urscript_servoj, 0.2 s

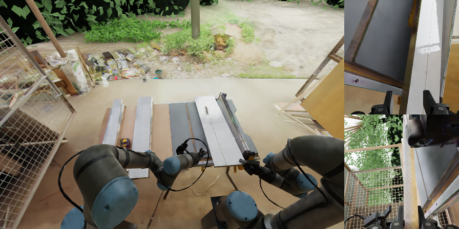R joints -146 -112 -135 -104 162 -75, 240 -495 88, 63 77 -7, -13 1 -99, 16. L joints -142 -120 -121 23 83 -84, 292 -270 119, 42 -69 -59, 28 -52 81, 42. Camera -97 -63 970, 66 -3 -75, -8 -100 -2
servoj([-2.5421, -1.9596, -2.3591, -1.8068, 2.8283, -1.3166]) # right
rq_move(207) # right
servoj([-2.4710, -2.0860, -2.1118, 0.3999, 1.4471, -1.4651]) # left
rq_move(132) # left

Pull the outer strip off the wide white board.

servoj([-2.5528, -2.1094, -2.3410, -1.7787, 2.8225, -1.4678]) # right
rq_move(254) # right
servoj([-2.5968, -2.1888, -2.1624, 0.6786, 1.6011, -1.6009]) # left
rq_move(121) # left
